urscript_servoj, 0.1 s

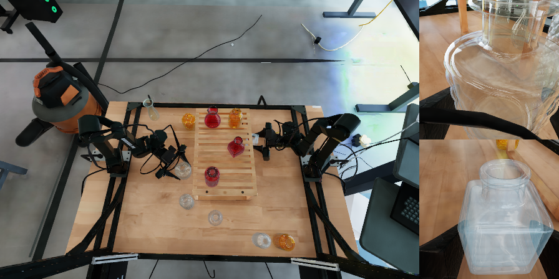R joints -45 102 5 71 -33 -14, 146 -185 42, 16 92 -35, 98 -17 0, 55. L joints 23 98 12 58 54 23, -27 144 68, -56 -78 -28, -81 59 1, 71. Camera -255 21 927, 42 1 -91, 2 -100 0
servoj([-0.7807, 1.7865, 0.0903, 1.2310, -0.5785, -0.2398]) # right
rq_move(79) # right
servoj([0.3955, 1.7163, 0.2145, 1.0040, 0.9396, 0.4002]) # left
rq_move(29) # left

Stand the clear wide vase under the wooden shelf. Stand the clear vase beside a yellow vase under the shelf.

servoj([-0.7343, 1.8081, 0.1111, 1.2482, -0.5226, -0.2032]) # right
rq_move(126) # right
servoj([0.4133, 1.8071, 0.2416, 1.0645, 0.9410, 0.4058]) # left
rq_move(85) # left
